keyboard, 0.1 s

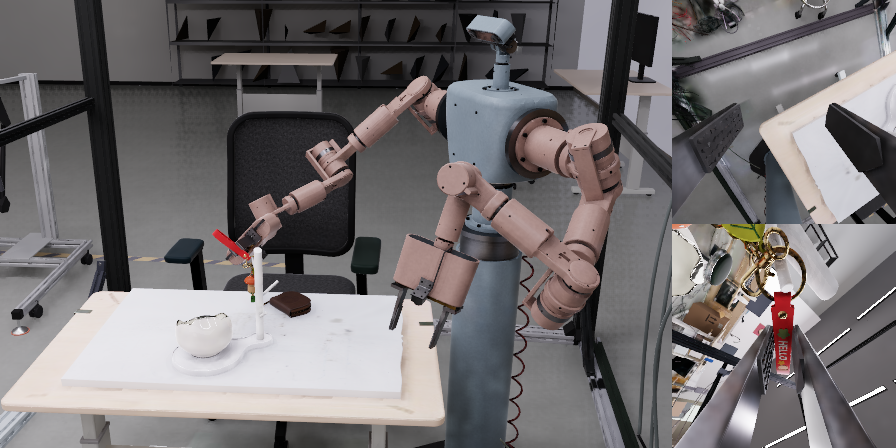R -244 691 1714, -18 -19 -96, 68 -73 2, 16. L 155 715 1324, -29 95 -13, -85 -19 50, 82. Camera 933, 0 34 94, 100 0 0

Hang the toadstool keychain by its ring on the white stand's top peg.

R> f1 s1 x16
